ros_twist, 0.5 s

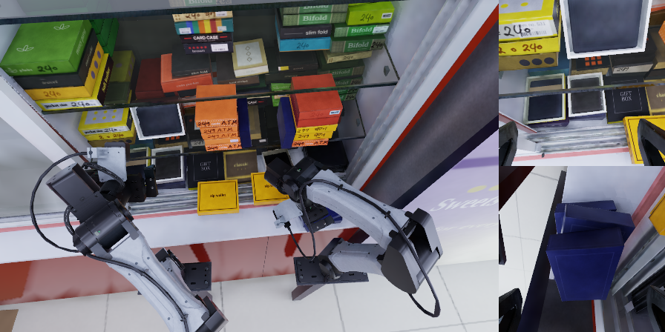R 148 -180 122, 12 -36 -93, 95 32 0, 98. L 194 277 314, 85 1 -53, 0 -100 -2, 97. Camera -147 15 896, 50 -2 -87, -5 -100 -1

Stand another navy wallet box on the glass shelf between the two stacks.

right_twist: {linear: {x: 0.004, y: -0.009, z: -0.092}, angular: {x: 0.00, y: -0.01, z: -0.01}}
right_gripper: {position: 0.098}
left_twist: {linear: {x: 0.000, y: 0.000, z: 0.000}, angular: {x: 0.00, y: 0.00, z: 0.00}}
left_gripper: {position: 0.098}
